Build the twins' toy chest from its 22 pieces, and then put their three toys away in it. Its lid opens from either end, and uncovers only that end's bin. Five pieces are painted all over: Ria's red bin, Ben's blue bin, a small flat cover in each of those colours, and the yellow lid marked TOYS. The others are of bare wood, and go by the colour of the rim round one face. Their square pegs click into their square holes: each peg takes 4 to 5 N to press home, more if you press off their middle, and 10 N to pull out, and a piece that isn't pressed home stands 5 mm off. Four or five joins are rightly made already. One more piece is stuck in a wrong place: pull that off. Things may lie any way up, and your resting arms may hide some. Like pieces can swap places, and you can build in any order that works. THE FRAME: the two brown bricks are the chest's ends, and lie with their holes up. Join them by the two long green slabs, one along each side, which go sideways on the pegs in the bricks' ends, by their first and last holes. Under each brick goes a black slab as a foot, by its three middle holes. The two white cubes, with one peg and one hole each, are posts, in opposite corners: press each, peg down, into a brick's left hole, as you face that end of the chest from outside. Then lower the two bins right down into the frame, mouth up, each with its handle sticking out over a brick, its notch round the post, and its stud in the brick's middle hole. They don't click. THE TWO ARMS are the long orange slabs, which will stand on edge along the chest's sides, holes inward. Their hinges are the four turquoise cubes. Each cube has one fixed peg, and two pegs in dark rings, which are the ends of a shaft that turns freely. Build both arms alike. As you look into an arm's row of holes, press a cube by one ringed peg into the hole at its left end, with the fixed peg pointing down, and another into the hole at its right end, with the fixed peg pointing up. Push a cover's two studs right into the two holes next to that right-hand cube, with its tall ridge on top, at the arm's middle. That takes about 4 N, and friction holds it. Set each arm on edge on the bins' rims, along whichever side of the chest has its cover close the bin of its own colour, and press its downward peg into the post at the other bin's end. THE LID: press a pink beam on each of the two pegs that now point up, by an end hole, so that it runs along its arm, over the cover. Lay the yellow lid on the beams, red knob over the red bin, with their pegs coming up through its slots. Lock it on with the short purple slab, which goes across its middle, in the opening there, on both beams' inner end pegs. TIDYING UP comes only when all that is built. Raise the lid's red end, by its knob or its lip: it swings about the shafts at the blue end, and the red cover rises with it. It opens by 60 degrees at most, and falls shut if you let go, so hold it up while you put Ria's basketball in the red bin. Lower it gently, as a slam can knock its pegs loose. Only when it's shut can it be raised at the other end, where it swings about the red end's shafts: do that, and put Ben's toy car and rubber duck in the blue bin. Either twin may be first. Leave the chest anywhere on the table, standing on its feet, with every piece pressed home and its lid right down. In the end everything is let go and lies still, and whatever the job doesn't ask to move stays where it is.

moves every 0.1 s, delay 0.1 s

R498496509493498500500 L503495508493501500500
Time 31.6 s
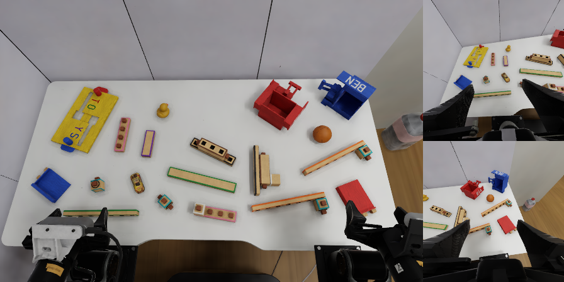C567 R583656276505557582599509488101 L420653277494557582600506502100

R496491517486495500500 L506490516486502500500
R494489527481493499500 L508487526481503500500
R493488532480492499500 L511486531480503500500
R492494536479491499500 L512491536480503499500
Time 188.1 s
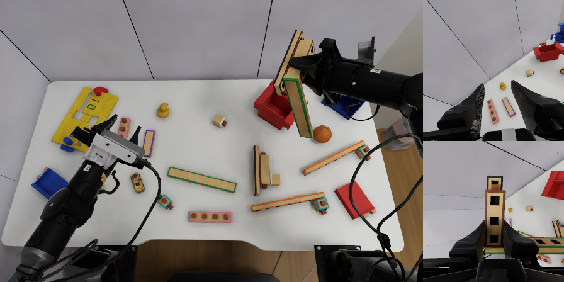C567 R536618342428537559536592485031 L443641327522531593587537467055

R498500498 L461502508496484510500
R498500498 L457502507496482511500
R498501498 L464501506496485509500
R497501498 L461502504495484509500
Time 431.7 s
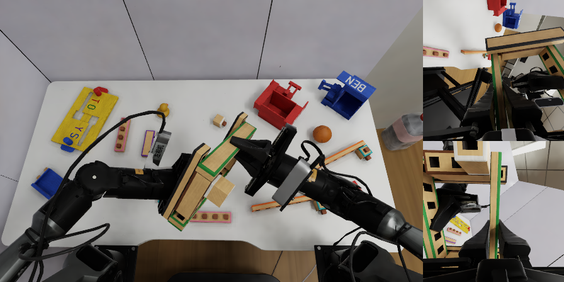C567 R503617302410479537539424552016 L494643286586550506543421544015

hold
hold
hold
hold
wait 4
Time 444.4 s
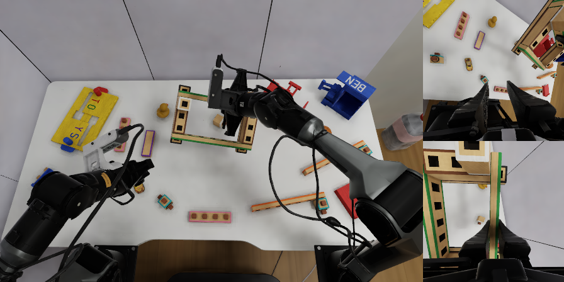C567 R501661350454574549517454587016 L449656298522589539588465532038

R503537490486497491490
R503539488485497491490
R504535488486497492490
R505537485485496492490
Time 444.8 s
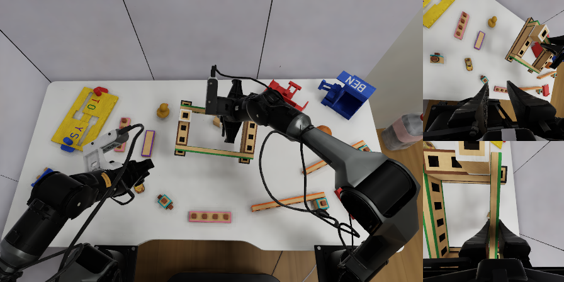C567 R501674347460584536512466593016 L449656298522589539588465532038

R505538482484495491490
R505534483485496492490
R507536480484496492490
R508538478482495492490
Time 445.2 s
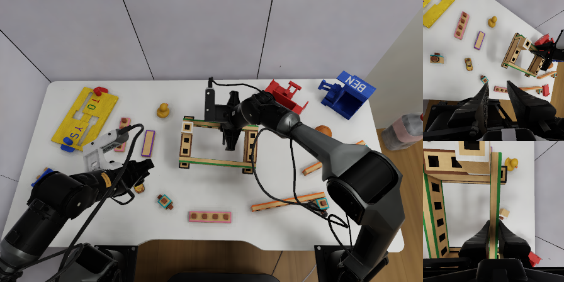C567 R502685342465591522508480598016 L449656298522589539588465532038

R507533479484495492490
R508531479485495493490
R508527480486495494490
R508523481488496494490
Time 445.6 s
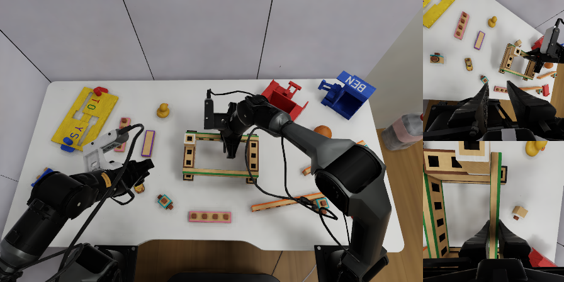C567 R503696337470595508505494600016 L449656298522589539588465532038

R507520482489496495490
R507517486491496495490
R507515489493497496490
R507513491495497497490
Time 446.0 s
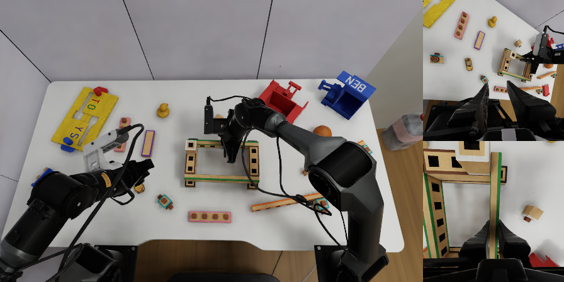C567 R504701334473596500503500600016 L449656298522589539588465532038

R506512492495497497490
R507512490495497497490
R507514490495497497490
R507513491496498497490
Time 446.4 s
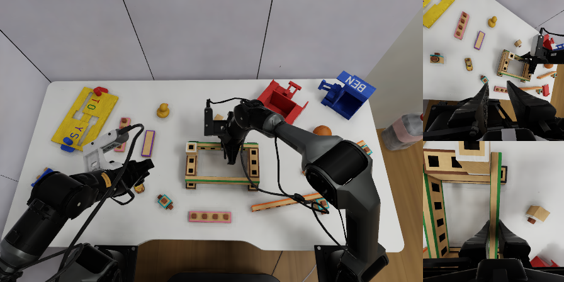C567 R504704334473596498503502600016 L449656298522589539588465532038

R506510492496498497490
R506508492496498497490
R506506492496498497490
R507505493496498498490
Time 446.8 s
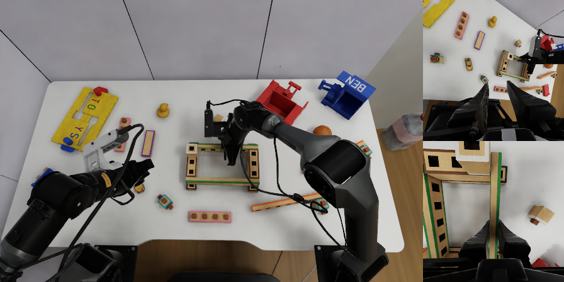C567 R504706333474596498503503600016 L449656298522589539588465532038

R507505493497498498490
R506505493497498498490
R506505492496497497490
R507504492496497497490
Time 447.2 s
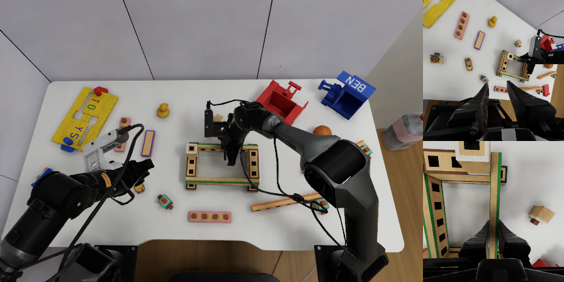C567 R504706333473596498503503600016 L449656298522589539588465532038

R507504492496497497490
R507504492496498497490
R506504492496498497490
R506504492496498497490
R507504492496497497490
R507504493496497497490
R507504493496497497490
R507503492496498497490
R507503492496498497490
R506503492496498497490
R507503493497497497490
R507503493497497497490
R507503493497497497490
R507503493496498497490
R507503493496498497490
R507503493497498497490
R507503493497497497490
R507505493497497497490
R507507493498498497490
R507509493499498498490
R507510493499498498490
R507508493499497497490
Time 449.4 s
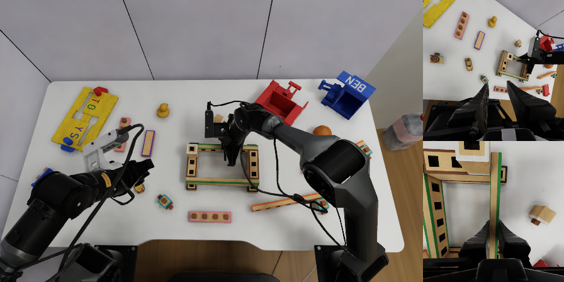C567 R504707333473596499503502600016 L449656298522589539588465532038

R506506493498497497490
R506506493498497497490
R506506493498497497490
R506506493498497497490
R506506492498497497490
R506506492498497497490
R506506493498497497490
R506506493498497497490
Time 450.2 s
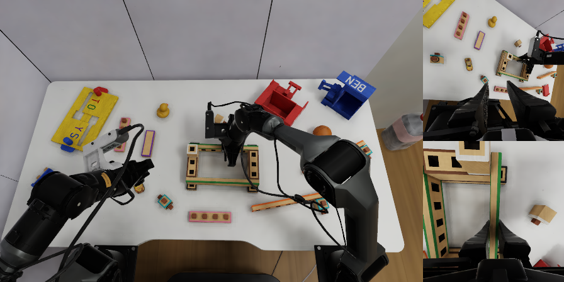C567 R504708333473596500504501600016 L449656298522589539588465532038

R506506493498497497490
R506506493498497497490
R506506493498497497490
R506506493498497497490
R505505493498497497490
R504504494498498498490
R504504495498498498490
R504504495498498498490
R504503495498498498490
R504504495498498498490
R503504495498498498490
R504504495498498498490
R504503495498498498490
R504503495498498498490
R503504495498498498490
R503503495498498498490
R504503495498498498525
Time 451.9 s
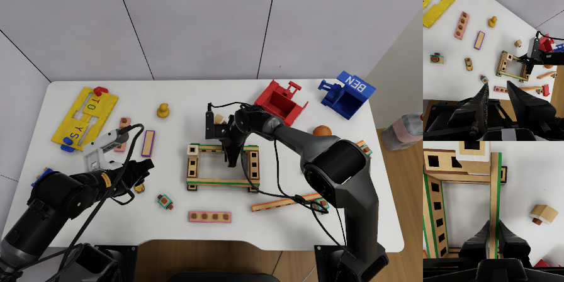C567 R504708333473596500503501600016 L449656298522589539588465532038

R504503495498498498525
R503503495498498499519
R502502496
R502502497
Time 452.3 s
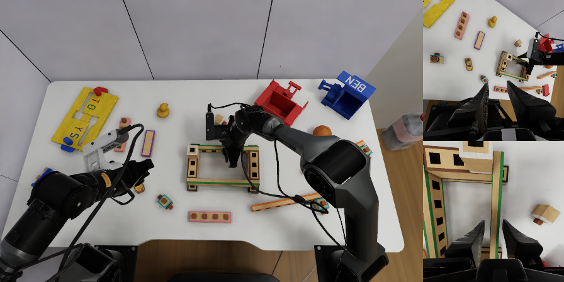C567 R505708333474597499501501600039 L449656298522589539588465532038

R502502497
R502502497
R506486498
R509470499498501499500
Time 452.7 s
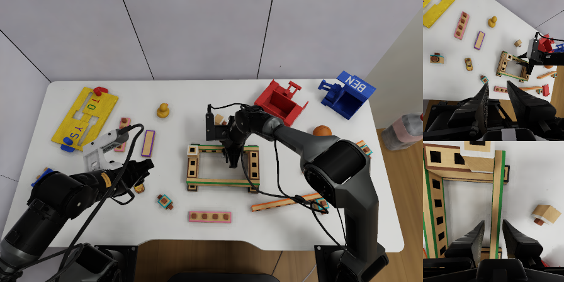C567 R505708333474597499501501600039 L449656298522589539588465532038

R505466513500507500517
R499469527501512501517
R495477533501515501509
R494488537500518501500
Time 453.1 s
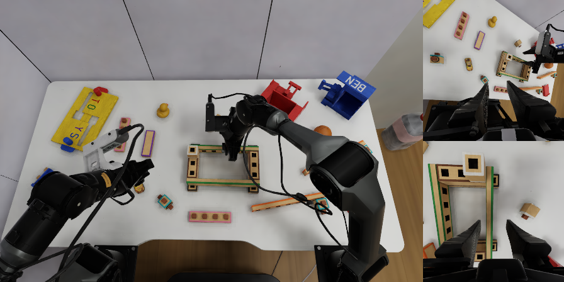C567 R504698337472596502506499600055 L449656298522589539588465532038

R495499537497520500500
R498505528496517499500
R501510524496516499500
R502512521496515499500
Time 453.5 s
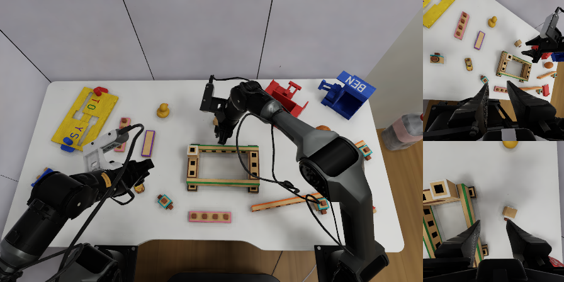C567 R501697348472596508525499597055 L449656298522589539588465532038

R502512520496515499500
R503511516496513499500
R503509513497511499500
R503508511498509499500
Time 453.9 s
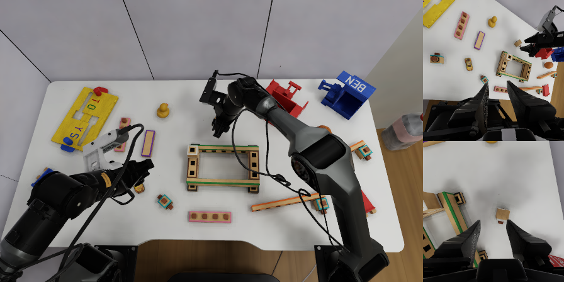C567 R501700354473596510538501592055 L449656298522589539588465532038

R503506510498508499500
R504506510498507499500
R504506509498507499500
R504506508497507499500
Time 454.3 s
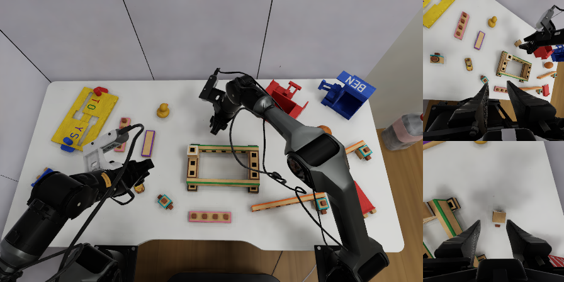C567 R500702357474596511545502589055 L449656298522589539588465532038

R504506507497507499500
R504504505498505498500
R504503502498503498500
R505502501
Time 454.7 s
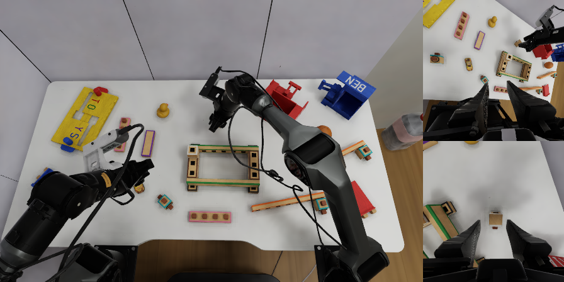C567 R500703359475596512549502587055 L449656298522589539588465532038

R504502500
R504502500
R503502501
R503502501
R504502501
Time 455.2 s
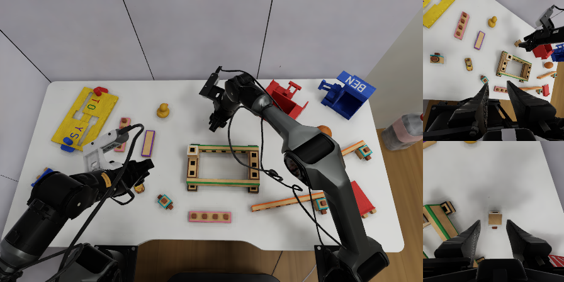C567 R500703359475596512550502587055 L449656298522589539588465532038

R504502500
R504502500
R504502500
R504502500
R504502500
R503502500
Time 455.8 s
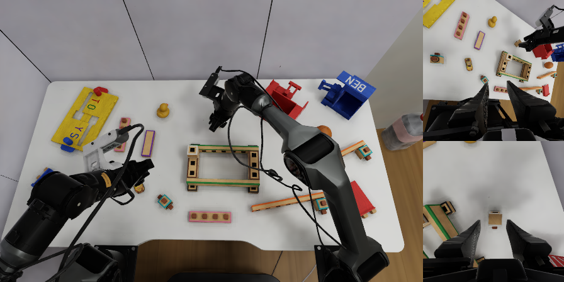C567 R500703359476596511550502587055 L449656298522589539588465532038

R502501500
hold
hold
hold
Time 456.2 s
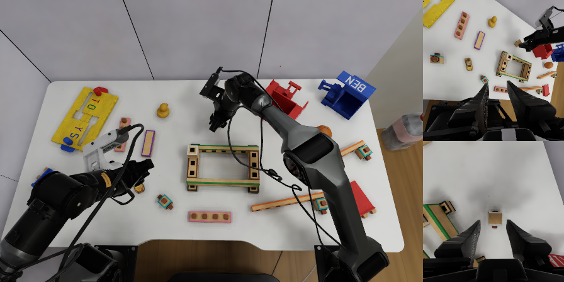C567 R501703359476597511550503586055 L449656298522589539588465532038

hold
R500508502
R500516503499501499500
R498521504
R496523505
R495519505
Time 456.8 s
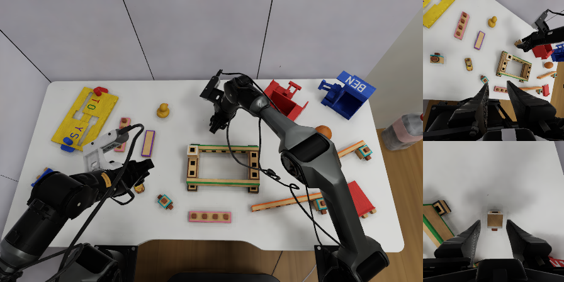C567 R501708359478597509551504586055 L449656298522589539588465532038

R495514506
R495508506503500501500
R495504506503500502500
R496501505503500502500
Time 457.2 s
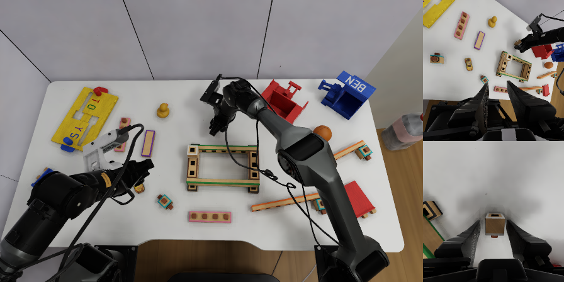C567 R501714359479597508551504586055 L449656298522589539588465532038

R496499504
R496499503502500501460
R497500502501500501460
R497500502501500501460
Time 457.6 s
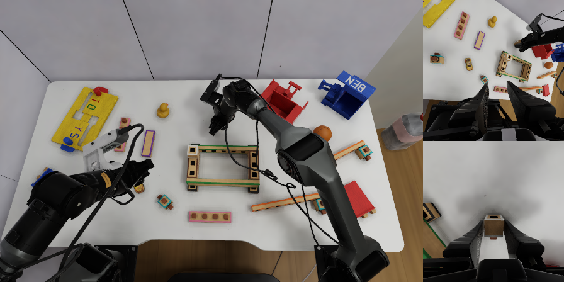C567 R501714360478597509552503586036 L449656298522589539588465532038

R497500502501500501471
R497499502501500501471
R497499502501500501471
R499486500501502501490
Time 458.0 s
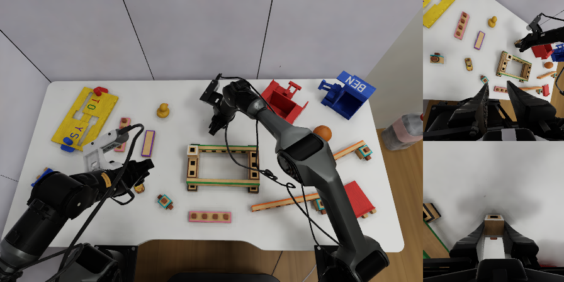C567 R500714360478597509552503586031 L449656298522589539588465532038

R501472499500504500490
R506469497500511500490
R510470495500517500490
R512473493500522500490
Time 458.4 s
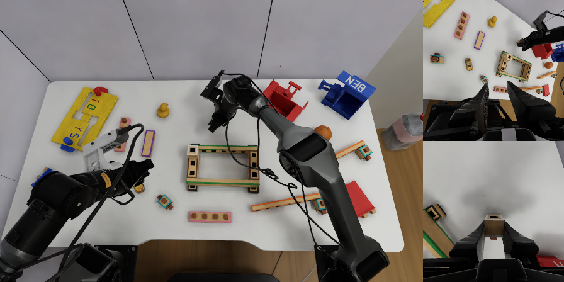C567 R502708360480597510558504581031 L449656298522589539588465532038

R513476493501523501490
R512475493502524502490
R511473494504524503490
R510470495505523505490
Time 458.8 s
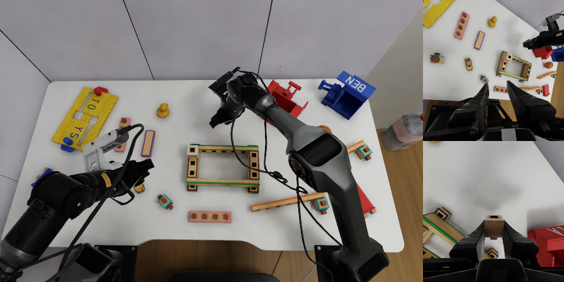C567 R507700356484598514578503563031 L449656298522589539588465532038

R510468495506523505490
R510468495506523506490
R510467494506523506490
R511468493507522507490
